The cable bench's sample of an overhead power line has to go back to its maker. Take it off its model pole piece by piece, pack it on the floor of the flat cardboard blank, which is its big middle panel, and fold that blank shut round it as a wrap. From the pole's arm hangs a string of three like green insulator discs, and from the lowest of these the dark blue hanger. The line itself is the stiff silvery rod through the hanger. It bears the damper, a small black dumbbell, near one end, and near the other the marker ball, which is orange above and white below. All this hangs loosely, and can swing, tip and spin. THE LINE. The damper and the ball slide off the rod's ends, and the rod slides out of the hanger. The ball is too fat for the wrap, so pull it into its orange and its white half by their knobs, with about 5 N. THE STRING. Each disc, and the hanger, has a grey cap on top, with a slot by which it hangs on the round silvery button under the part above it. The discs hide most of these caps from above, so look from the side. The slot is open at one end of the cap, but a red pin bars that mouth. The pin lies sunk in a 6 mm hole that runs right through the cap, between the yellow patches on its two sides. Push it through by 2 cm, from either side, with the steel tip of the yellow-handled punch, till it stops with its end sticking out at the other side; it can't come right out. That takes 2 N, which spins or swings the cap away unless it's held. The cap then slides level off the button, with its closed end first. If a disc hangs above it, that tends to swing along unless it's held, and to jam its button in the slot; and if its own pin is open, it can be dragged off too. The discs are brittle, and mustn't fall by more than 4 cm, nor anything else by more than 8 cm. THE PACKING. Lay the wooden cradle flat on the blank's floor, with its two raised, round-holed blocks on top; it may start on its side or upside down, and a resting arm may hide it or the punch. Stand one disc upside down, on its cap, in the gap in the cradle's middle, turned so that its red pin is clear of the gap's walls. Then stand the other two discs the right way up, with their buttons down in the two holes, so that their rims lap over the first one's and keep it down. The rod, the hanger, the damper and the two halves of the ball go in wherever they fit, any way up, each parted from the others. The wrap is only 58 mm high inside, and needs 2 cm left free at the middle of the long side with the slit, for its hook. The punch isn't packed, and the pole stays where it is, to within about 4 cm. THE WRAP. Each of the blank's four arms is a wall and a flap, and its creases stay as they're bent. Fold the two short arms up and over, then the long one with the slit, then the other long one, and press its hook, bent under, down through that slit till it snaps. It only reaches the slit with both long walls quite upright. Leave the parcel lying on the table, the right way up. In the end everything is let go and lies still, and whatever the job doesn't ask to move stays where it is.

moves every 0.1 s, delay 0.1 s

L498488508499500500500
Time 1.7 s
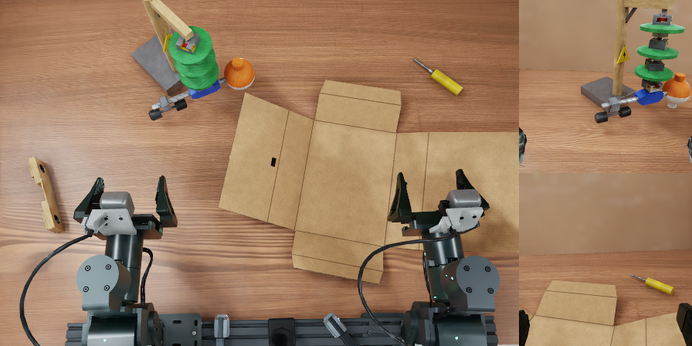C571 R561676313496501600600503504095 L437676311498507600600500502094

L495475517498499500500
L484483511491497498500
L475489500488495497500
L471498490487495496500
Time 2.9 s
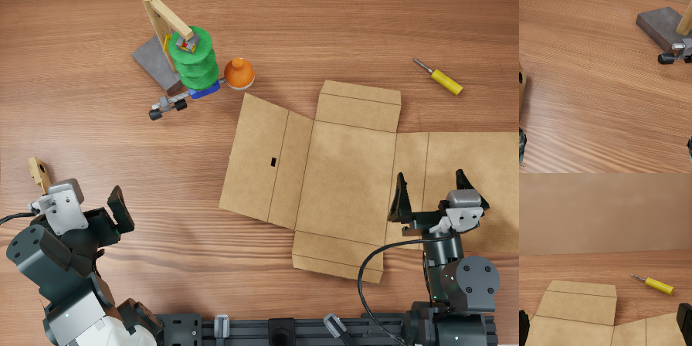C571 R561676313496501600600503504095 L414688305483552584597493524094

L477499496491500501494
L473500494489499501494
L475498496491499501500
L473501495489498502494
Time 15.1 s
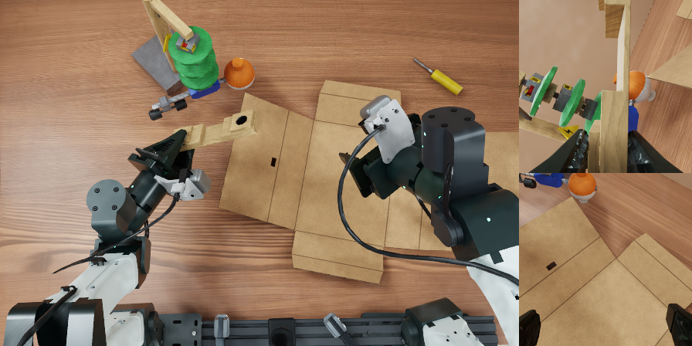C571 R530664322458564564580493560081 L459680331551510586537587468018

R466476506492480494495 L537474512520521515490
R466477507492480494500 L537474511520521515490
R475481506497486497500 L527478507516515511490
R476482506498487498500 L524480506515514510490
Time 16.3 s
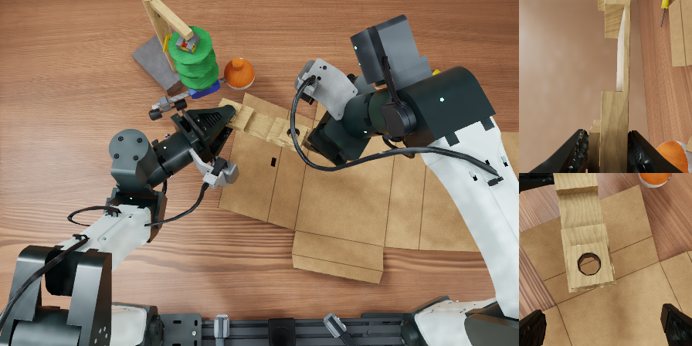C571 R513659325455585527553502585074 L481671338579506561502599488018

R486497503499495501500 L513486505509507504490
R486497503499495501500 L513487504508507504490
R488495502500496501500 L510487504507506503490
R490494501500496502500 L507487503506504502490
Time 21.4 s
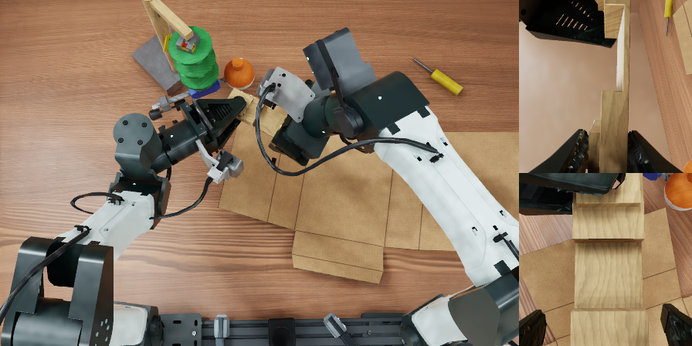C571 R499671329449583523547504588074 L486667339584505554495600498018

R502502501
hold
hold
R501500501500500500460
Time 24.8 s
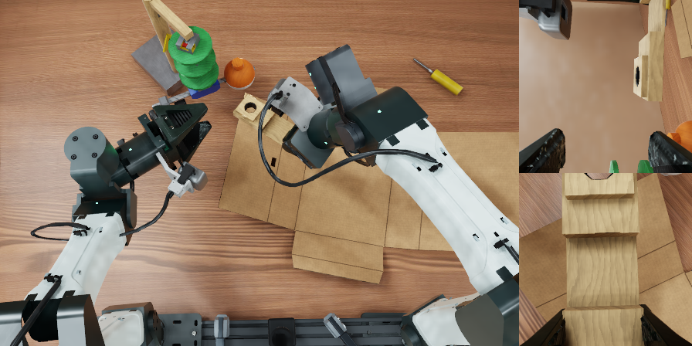C571 R504678327458587526560505580044 L470664333582507557496600492047

R530514493497529497490 L479516510481494497500
R530516493498529497490 L478510515483493498500
R531516492498529498490 L477512516481492498500
R532515491499530498490 L476515518480492498500
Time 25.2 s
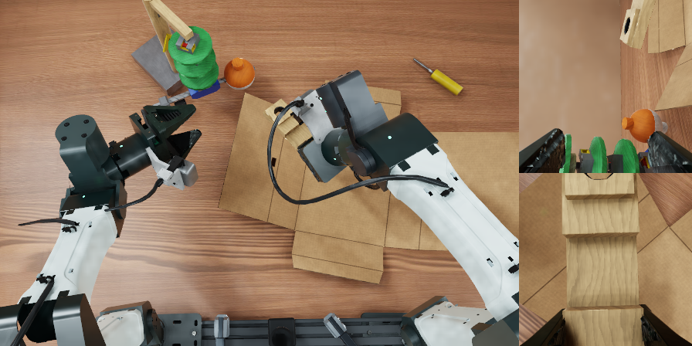C571 R513684325470589533579505561044 L465671335578520559502594466047

R532515491500530498490 L475515519481491498500
R532515491502530498490 L475516519481491498500
R532516491502530498490 L475517518480491498500
R533515491503530499490 L475517518480491498500
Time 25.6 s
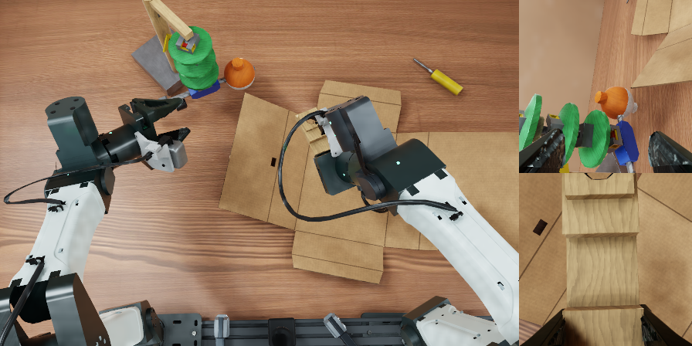C571 R523690321482591539593503536044 L458676340573534559508582443047

R533515490504530499490 L475517519480491498500
R533515490505530499490 L474517519479491498500
R534515490505530498490 L474518519479491497500
R532517490505529498490 L474518519479491497500
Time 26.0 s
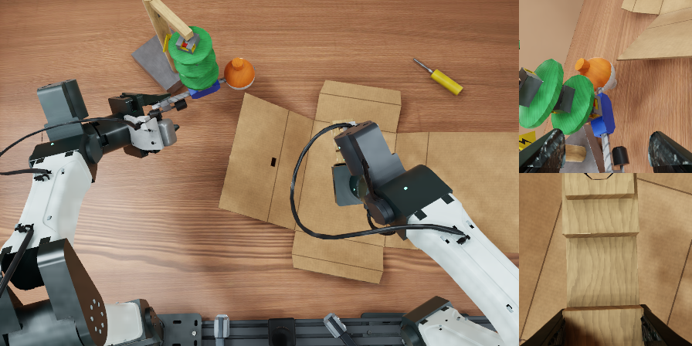C571 R533696317496590543600500509044 L451681344569548555516564425047

R531519490506528499490 L474518518478491496500
R523527494505521499490 L475518517479492496500
R515534497504514499490 L476517516481492496500
R510532498502508499490 L481515513485494497500
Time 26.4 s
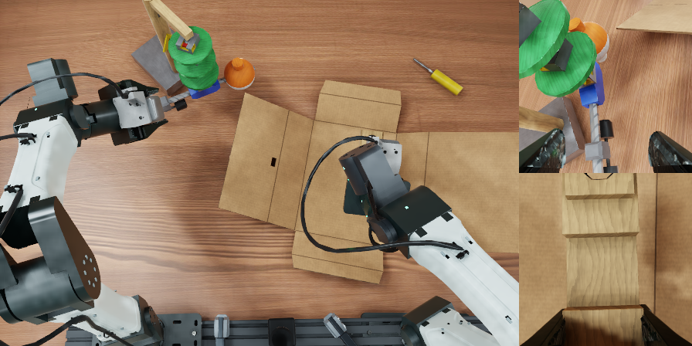C571 R541703315507588547599500485044 L444686349566559547524542413047

R509523496499505498490 L480516513484493497500
R507511497499503498490 L478517514481492496500
R505504500501503498490 L476519516479492496500
R504503500501502498490 L477519515481492496500
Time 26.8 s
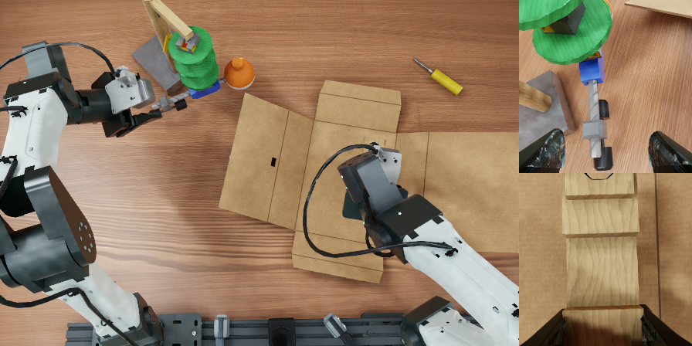C571 R542709314509588547598500482044 L440689352564566539529526408047

R505503500500502498490 L480517513485493496500
R505504499 L487517510489494497500
R505504499 L493516508492496497500
R504503499 L497516505493496497500
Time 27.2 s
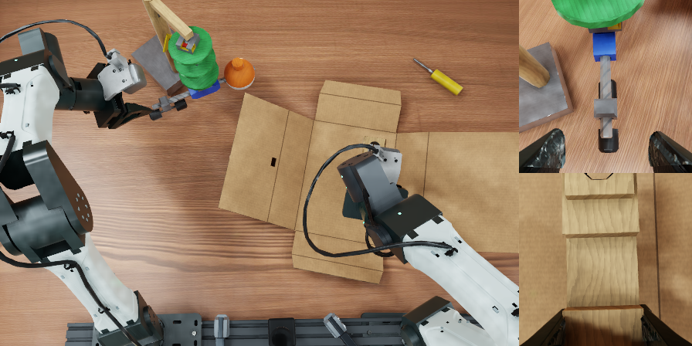C571 R542709314509588547598500482044 L434694357563571531536509407047

R504503499 L500516505494497496500
R505503499 L502516505495497496500
R505503499 L502516505495498496500
R505503499 L503515505495498496500
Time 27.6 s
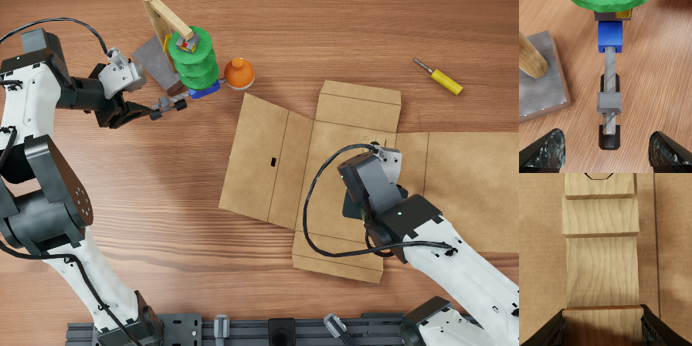C571 R542709314509588547598500482044 L434696357562572530539504408047

R504503499 L503512505496499497500
R504503499 L502510503497499497500
R504503499 L502508502498499497500
R504503499 L501508501498500497500
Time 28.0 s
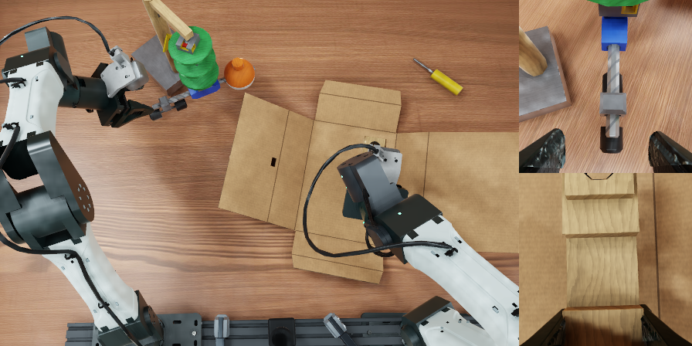C571 R542709314509588547598500481044 L434698358562573529539502408047

R504503499 L502508501498500497500
R504503499 L502508501498500497500
R504503499 L502508501498500497500
R504503499 L502508501498500497500
R503503499 L502508501499500497500
R502503499 L502508501498500497500
R502502500 L502508500498500496500
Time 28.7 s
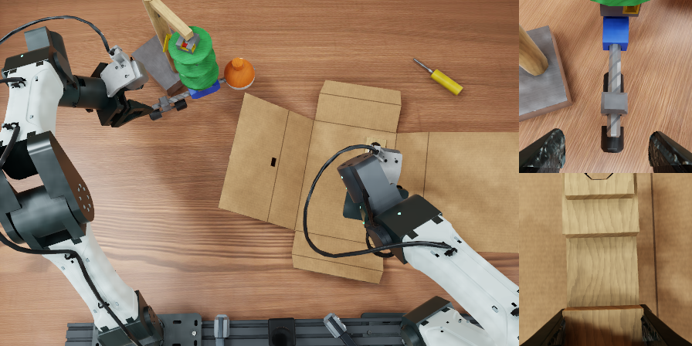C571 R543710314510588547598499481044 L434698359562573529540503408047

L502508501498500496500
L502508501498500497500
L502508501499500497500
R500510501502501500490 L502508501499500497500
R500518501503501500490 L502508500498500496500
R501518498 L502509500498500496500
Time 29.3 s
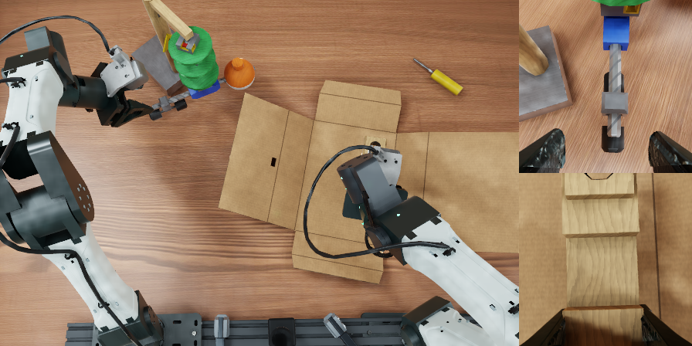C571 R543710315510587549598500481044 L434698359562573529540503408047

R502516497 L502508500498500496500
R500512499 L502508500498500496500
R500512499 L502508500498500496500
R500509498 L502508501498500496500
